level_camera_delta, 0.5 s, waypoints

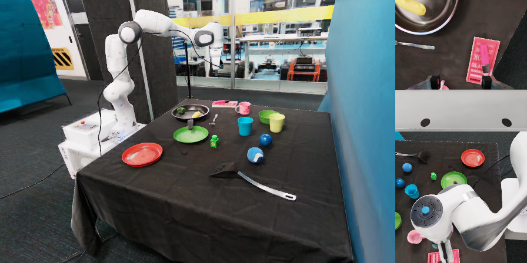R 98 303 1358, 0 100 -1, 10 1 100, 56. Camera 548, -3 46 89, 100 7 0

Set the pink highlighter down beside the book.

R536621570500484500499
